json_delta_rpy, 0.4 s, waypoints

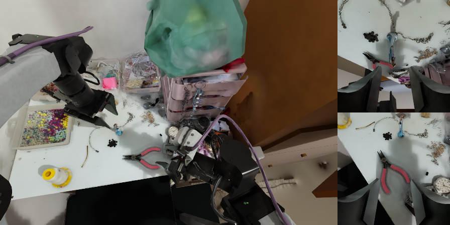R 235 -69 93, 57 77 -29, 80 -60 -4, 50. L 370 81 87, -6 -15 -99, 86 -50 2, 45. Camera 122 -27 564, 46 -14 -88, -16 -98 8

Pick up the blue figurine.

{"right": {"position": {"x": 0.6, "y": 5.4, "z": 8.6}, "rotation": {"roll": 0.9, "pitch": -3.3, "yaw": 2.0}}, "left": {"position": {"x": -8.4, "y": -6.0, "z": 3.8}, "rotation": {"roll": 0.0, "pitch": 2.6, "yaw": 1.1}, "grip": 0.50}}
